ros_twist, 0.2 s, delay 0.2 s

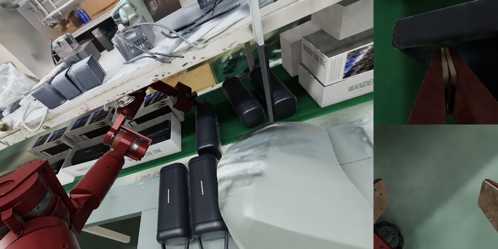R 447 -409 -231, 36 0 -93, 2 -100 0, 74. L 728 605 86, 37 -41 -83, -77 -63 -3, 0. Base. Head 46 56. Camera 341 46 628, 32 68 -66, 59 -69 -42

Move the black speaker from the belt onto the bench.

right_twist: {linear: {x: 0.000, y: 0.000, z: 0.000}, angular: {x: 0.00, y: 0.00, z: 0.00}}
right_gripper: {position: 0.074}
left_twist: {linear: {x: 0.004, y: -0.005, z: 0.000}, angular: {x: -0.01, y: 0.02, z: 0.00}}
left_gripper: {position: 0.000}
cmd_vel: {linear: {x: 0.000, y: 0.000}, angular: {z: 0.00}}
head: {pan: 0.00, tilt: 0.00}
